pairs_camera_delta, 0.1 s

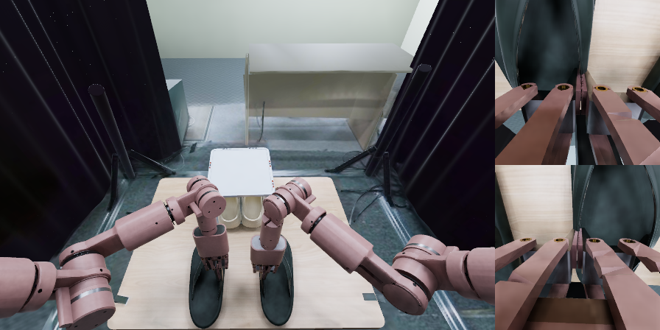R 47 333 716, -3 74 67, 100 3 1, 1. L -84 337 720, 9 87 49, 100 -10 -1, 1. Base. Camera 789, 0 -74 -68

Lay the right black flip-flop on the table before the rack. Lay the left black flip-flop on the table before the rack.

R: position x=+0 y=+4 z=+2 rotation rx=-0.2 ry=+0.1 rz=-0.1 grip=+23 | L: position x=+0 y=+2 z=+2 grip=+24 | base forward=+0 left=+0 turn_left=+0.0
